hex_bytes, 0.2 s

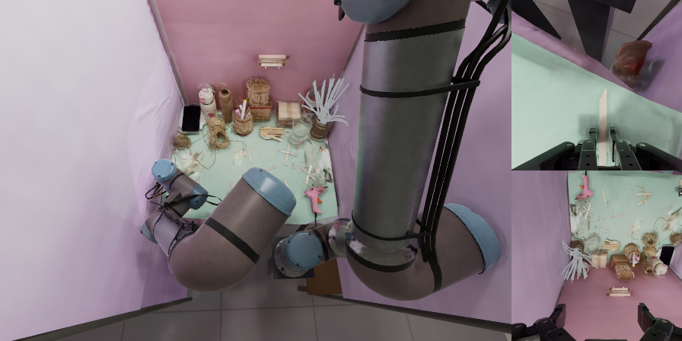R 220 275 483, -2 88 48, -100 -1 -2, 88. L -281 983 330, 0 100 1, -93 0 -37, 18. Camera 999, 2 90 44, 100 -2 0

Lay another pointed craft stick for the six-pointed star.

800800800800800800000801800807800800800CCD
